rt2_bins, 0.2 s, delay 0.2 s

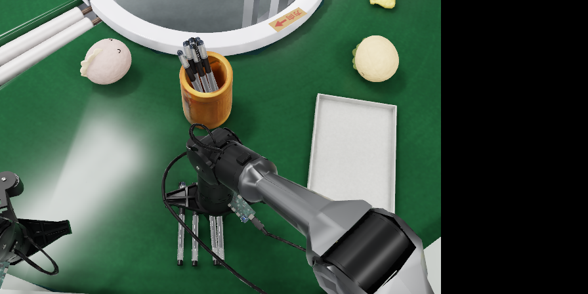R 302 -15 13, -4 0 -100, -5 100 0, 22. L 227 286 76, 23 12 -97, -30 95 5, 9. Camera 7 -9 850, 45 -1 -89, 0 -100 2

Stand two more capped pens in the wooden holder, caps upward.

0 129 129 129 128 128 128 202 128 128 128 128 128 128 227
